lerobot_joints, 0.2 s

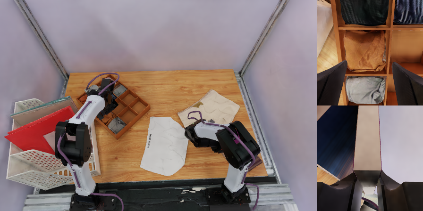R joints 28 108 53 -72 59 34, 209 -349 85, 15 -90 -41, 18 -38 91, 20. L joints -10 112 87 -46 -23 -51, 424 276 85, 35 33 -87, 71 -70 2, 65. Camera -90 32 979, 52 -4 -85, -4 -100 2
{"right_j1.pos": 28.4, "right_j2.pos": 107.9, "right_j3.pos": 53.0, "right_j4.pos": -71.6, "right_j5.pos": 59.0, "right_j6.pos": 34.2, "right_grip.pos": 23, "left_j1.pos": -9.6, "left_j2.pos": 111.9, "left_j3.pos": 86.9, "left_j4.pos": -45.9, "left_j5.pos": -23.1, "left_j6.pos": -51.3, "left_grip.pos": 74}

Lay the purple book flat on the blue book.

{"right_j1.pos": 28.3, "right_j2.pos": 108.6, "right_j3.pos": 51.4, "right_j4.pos": -72.1, "right_j5.pos": 61.6, "right_j6.pos": 35.2, "right_grip.pos": 0, "left_j1.pos": -9.8, "left_j2.pos": 111.9, "left_j3.pos": 87.0, "left_j4.pos": -46.0, "left_j5.pos": -23.0, "left_j6.pos": -51.5, "left_grip.pos": 74}
